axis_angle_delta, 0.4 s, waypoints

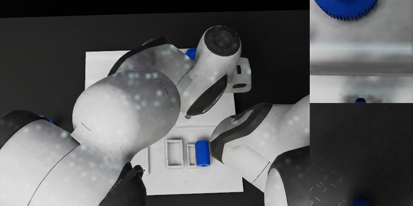R 336 -310 24, -1 0 -100, 6 -100 0, 11. L 499 -169 38, 0 0 -100, 0 -100 0, 11. Camera 147 -23 1006, 32 -2 -95, -6 -100 0

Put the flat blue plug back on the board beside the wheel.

right position: 0.0 0.1 0.0; rotation: -0.24 -0.33 0.91 0.7; gripper: 0.4
left position: 0.0 0.0 -0.2; rotation: -0.55 0.37 -0.74 0.1; gripper: 3.4
